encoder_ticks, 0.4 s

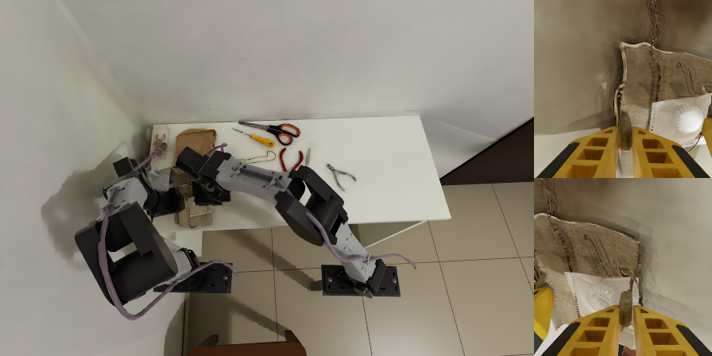R joints 60 132 102 -48 -10 53, 216 209 26, -5 27 -96, 14 -95 -28, 9. L joints 32 83 37 -43 18 21, 202 299 24, 18 -24 -95, 16 -95 27, 9. Camera -40 38 839, 38 0 -92, 2 -100 1
2732,3545,3208,1499,1934,2648,9,2411,2989,2467,1563,2253,2290,9

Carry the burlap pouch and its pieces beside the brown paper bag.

2732,3544,3206,1500,1932,2649,22,2412,2989,2467,1563,2253,2293,22
